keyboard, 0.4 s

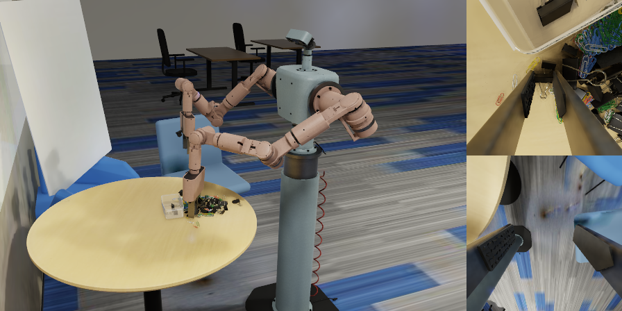R -237 746 2148, -4 100 0, -32 -1 95, 82. L -167 837 1607, -7 100 2, 26 0 97, 24. Camera 856, 0 34 94, 100 0 0

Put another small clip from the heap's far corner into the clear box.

L> a11 r52 w14 i4 q9 j7 x7
